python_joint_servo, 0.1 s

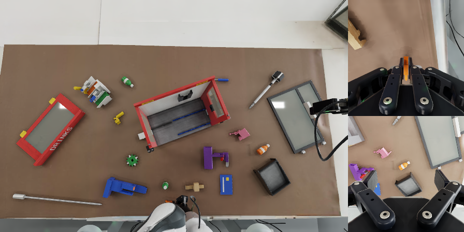R joints 5 -3 -8 -92 0 90 -2, 541 -421 365, 1 1 -100, 0 -100 -1, 88. L joints -43 4 -30 -135 16 125 26, 193 0 25, 9 26 -96, -95 30 -1, 10. Camera 451 20 890, 14 -2 -99, 0 -100 2
right.servo_j([0.093, -0.052, -0.141, -1.603, -0.009, 1.563, -0.028])
right.gripper.move(0.088)
left.servo_j([-0.751, 0.067, -0.523, -2.348, 0.280, 2.180, 0.459])
left.gripper.move(0.010)

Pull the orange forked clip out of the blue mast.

left.servo_j([-0.746, 0.070, -0.526, -2.351, 0.284, 2.189, 0.457])
left.gripper.move(0.000)
